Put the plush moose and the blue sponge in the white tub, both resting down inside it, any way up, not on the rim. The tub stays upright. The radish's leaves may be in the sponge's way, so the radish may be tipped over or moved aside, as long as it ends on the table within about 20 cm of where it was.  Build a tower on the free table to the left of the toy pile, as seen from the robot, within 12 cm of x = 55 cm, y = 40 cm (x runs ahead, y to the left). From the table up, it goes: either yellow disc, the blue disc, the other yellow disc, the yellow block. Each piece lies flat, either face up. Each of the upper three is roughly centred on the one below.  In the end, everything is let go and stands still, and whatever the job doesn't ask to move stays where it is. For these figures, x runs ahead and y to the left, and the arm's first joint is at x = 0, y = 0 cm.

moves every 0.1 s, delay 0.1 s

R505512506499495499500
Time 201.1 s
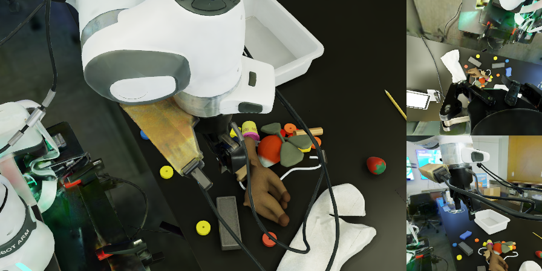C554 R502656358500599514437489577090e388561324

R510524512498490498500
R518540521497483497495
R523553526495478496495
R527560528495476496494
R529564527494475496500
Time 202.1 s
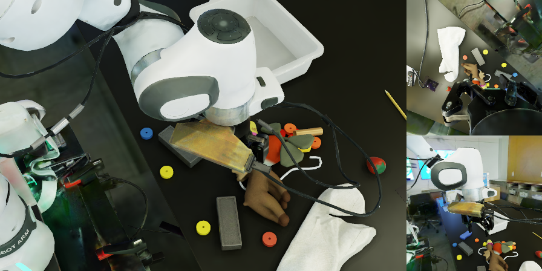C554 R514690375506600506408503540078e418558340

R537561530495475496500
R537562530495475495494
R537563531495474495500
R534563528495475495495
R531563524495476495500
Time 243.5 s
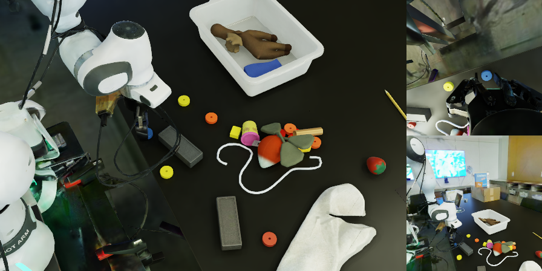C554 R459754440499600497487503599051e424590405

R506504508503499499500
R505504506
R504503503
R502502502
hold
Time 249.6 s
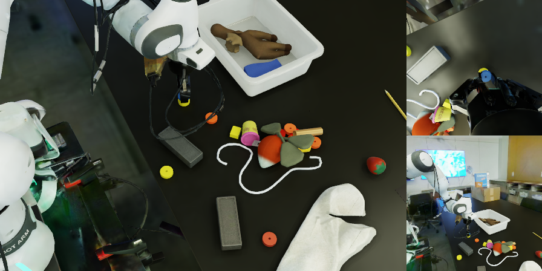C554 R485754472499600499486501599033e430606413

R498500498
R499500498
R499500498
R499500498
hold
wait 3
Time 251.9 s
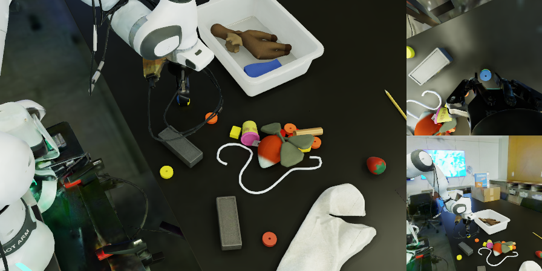C554 R485754470499600498486502599052e429605413

R501498504
R501493504
R500477500
R500462496
R496462472
R490466450
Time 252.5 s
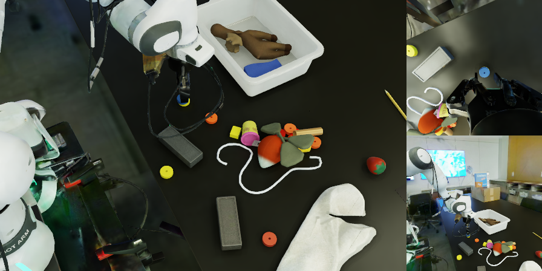C554 R485749470500600499487501599052e429602411

R486479430
R485488421
R485494418
R485495420
R485495423503498500500
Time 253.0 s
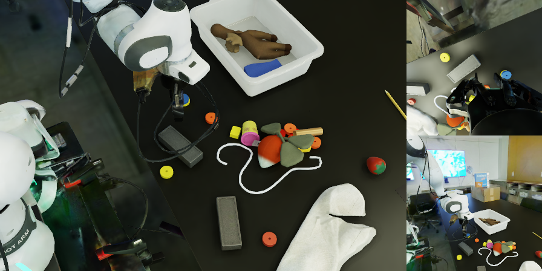C554 R482743445500600497488503599052e428588402

R485493425504498500500
R487498430504499500500
R488504433504499500500
R493520453503499500500
R498534470503499499500
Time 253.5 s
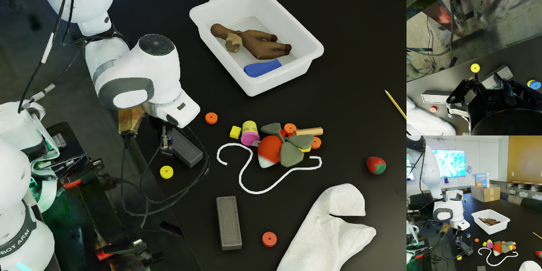C554 R476745416499600497487503599052e435581393

R503533489502499499500
R505530499
R507522504
R508516508
R509511509502499498500
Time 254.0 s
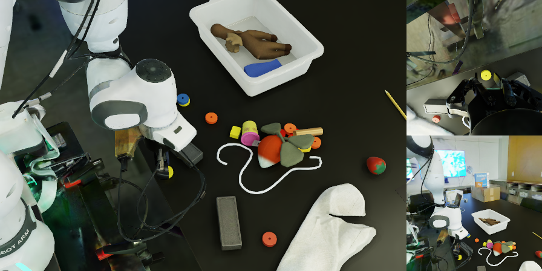C554 R474753409498600498487502599052e444585392

R509509508502500498500
R509508506
R509507505
R509507505
R509507505
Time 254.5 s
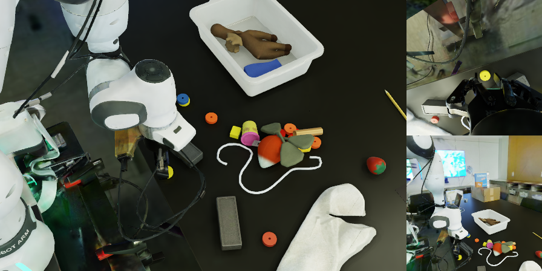C554 R474753410499600498486502599052e445586392

R508507504
R506506503
R503504502
R501502501
hold
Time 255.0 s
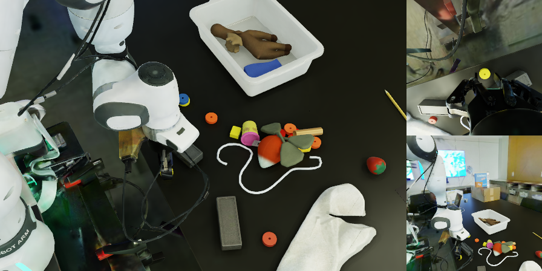C554 R476756411500600499487501599052e447589393

R499498500
R499497500
R499497499
R499498499
R499498499
R499498499
R499498499
R499498499
R499501499
R499505499
R499508499
R500512498
R500512497
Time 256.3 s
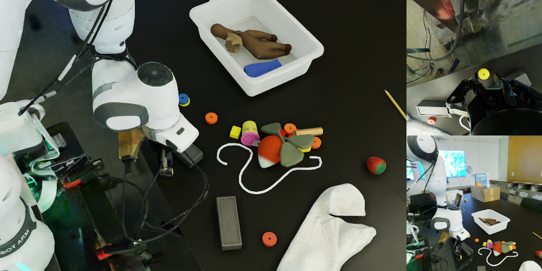C554 R476756411500600500487500599052e448589393

R500511498
R501509500
R501508501
R502507502500499500460
R502507502500499500460
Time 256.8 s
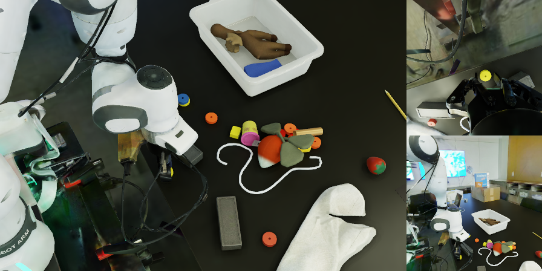C554 R476757410500600499487500599051e449590393

R502506501500500500460
R502505501500500500460
R501504501500500500467
R501504500500500500467
R501504500500500500467
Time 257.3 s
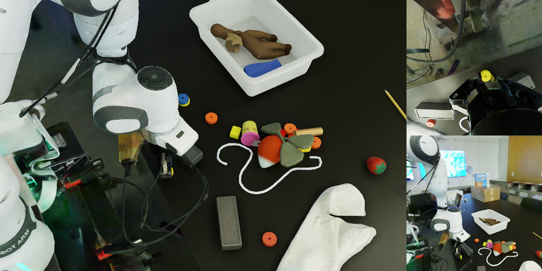C554 R476758411500600500486500599033e450591393

R501504500
R501504500
R501504500
R501504500
R501502500
R501500500
R501485500
R501470500
R502454511
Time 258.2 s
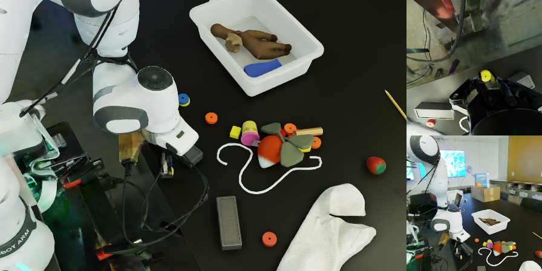C554 R477758411500600500486500599033e449590393

R499439523
R496445544
R493458560501501503490
R494474566500502503490
R499487565499502503490
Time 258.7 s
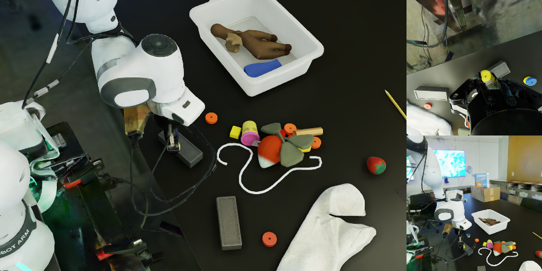C554 R480744424502600501484499599033e435583395

R505494564498503502490
R508499564497503502490
R510501564496503501490
R510502566496503501490
R510504564496503501490
